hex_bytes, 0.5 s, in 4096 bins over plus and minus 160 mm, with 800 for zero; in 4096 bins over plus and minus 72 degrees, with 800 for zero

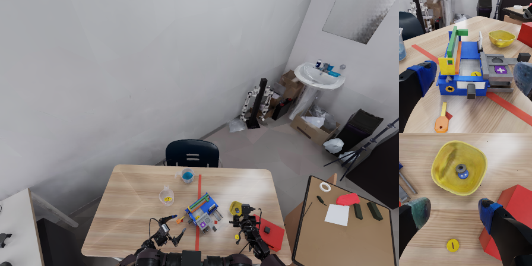R 253 1110 351, 0 77 64, 100 1 -2, 50. L -95 1089 311, 78 1 62, 62 0 -78, 80. Camera 1238, 1 74 67, 100 -1 0

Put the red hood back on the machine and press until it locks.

5E0DB16A766D8159FD73D8007FD7FC8008008001E9
